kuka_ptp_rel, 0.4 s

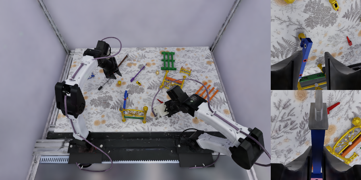R joints 39 60 46 -50 -3 -76, 203 -174 121, 31 32 -90, 83 36 42, 13. L joints -16 108 99 -58 16 -35, 385 135 168, 30 -37 -88, 21 -88 43, 36. Camera -180 10 949, 51 2 -86, 0 -100 -2

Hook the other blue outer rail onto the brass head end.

R: PTP_REL {A1 -1.00, A2 2.83, A3 5.51, A4 10.21, A5 -1.78, A6 0.75}
R: GRIP(0.0)
L: PTP_REL {A1 9.30, A2 6.45, A3 -5.62, A4 32.69, A5 19.71, A6 -15.47}
L: GRIP(36.6)
